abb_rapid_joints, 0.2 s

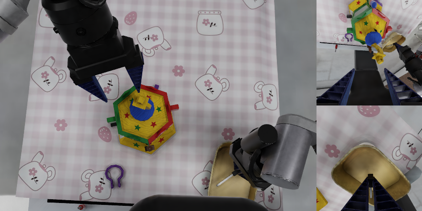R joints -33 -63 44 -135 -64 89 33, 200 -186 51, -4 5 -100, -81 -59 1, 11. L joints -97 53 -65 -72 126 105 25, 332 92 298, -40 -27 -88, 28 -95 16, 64. Camera 162 15 968, 21 1 -98, 3 -100 0
T_ROB_R: MoveAbsJ [-32.9,-63.0,44.5,-134.9,-63.7,89.0,33.4], vmax, fine, tool0;
T_ROB_R: g_MoveTo 10.6;
T_ROB_L: MoveAbsJ [-96.8,52.8,-64.7,-72.1,126.1,104.8,25.2], vmax, fine, tool0;
T_ROB_L: g_MoveTo 64.3;

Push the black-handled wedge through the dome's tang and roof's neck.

T_ROB_R: MoveAbsJ [-37.3,-64.8,40.4,-134.9,-72.1,92.5,32.6], vmax, fine, tool0;
T_ROB_R: g_MoveTo 0.0;
T_ROB_L: MoveAbsJ [-100.1,53.9,-69.9,-74.1,128.8,103.2,33.7], vmax, fine, tool0;
T_ROB_L: g_MoveTo 64.8;
